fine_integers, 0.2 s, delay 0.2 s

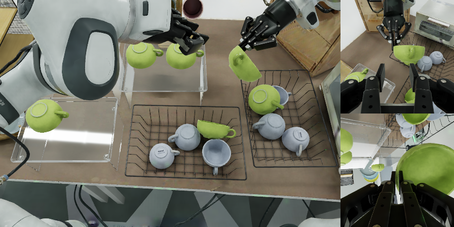R 518 -148 284, -48 71 -51, -86 -48 15, 7. L 419 -18 439, 44 -65 -62, -84 -54 -3, 39. Camera -8 4 855, 47 6 -88, 6 -100 -3
51843,-14755,28388,-20460,13175,12825,730,41860,-1816,43888,22035,-12172,10905,3853

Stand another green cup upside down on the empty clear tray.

49761,-6006,32873,-17212,12179,16793,0,41658,-2699,44170,21938,-12052,10738,3811
